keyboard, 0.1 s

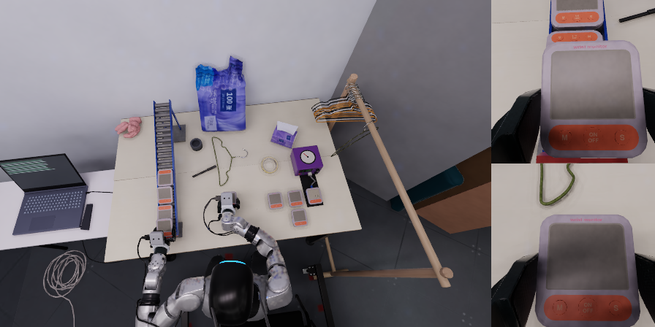R -95 1090 319, -2 65 76, 100 -2 3, 70. L -366 1036 177, -10 42 90, 100 3 9, 70. Camera 1145, -1 91 42, 100 2 0

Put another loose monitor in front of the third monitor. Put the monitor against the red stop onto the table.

R> d21 r2 s9 q1 x13 L> d19 f1 w6 x13
